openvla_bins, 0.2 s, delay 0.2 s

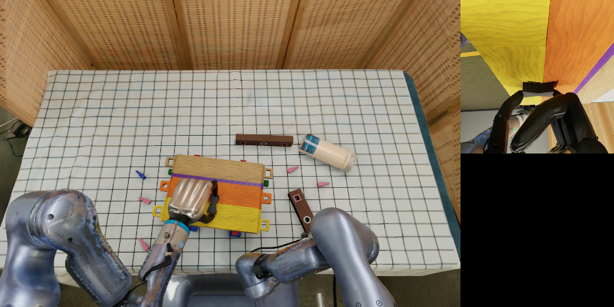R 245 223 775, -20 -10 97, 93 -34 15, 59, tips -26 92 120, -40 139 137, -40 85 90, -52 87 72, -66 87 59. L -43 131 687, 64 35 68, 13 -93 35, 43, tips 18 93 115, 40 128 138, 33 85 81, 45 87 64, 61 89 53. Camera 850, -1 -38 -93

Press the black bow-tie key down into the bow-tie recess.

128 128 128 128 128 128 139 128 128 128 128 128 128 128 128 128 128 128 128 128 128 128 128 121 124 121 113 133 67 128 128 128 128 128 128 128 128 128 128 128 128 128 128 128
